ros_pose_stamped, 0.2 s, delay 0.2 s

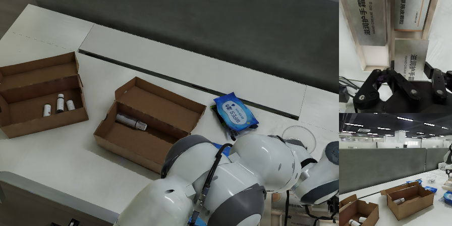R 512 -509 74, 5 -26 -96, 98 20 0, 62. Camera -11 -160 1253, 47 17 -86, 34 -94 0
pose: {position: {x: 0.5116, y: -0.5086, z: 0.0740}, orientation: {x: 0.627, y: 0.767, z: -0.086, w: 0.105}}
gripper: {position: 0.0622}

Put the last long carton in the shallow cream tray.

pose: {position: {x: 0.5129, y: -0.5076, z: 0.0456}, orientation: {x: 0.626, y: 0.767, z: -0.088, w: 0.108}}
gripper: {position: 0.0226}
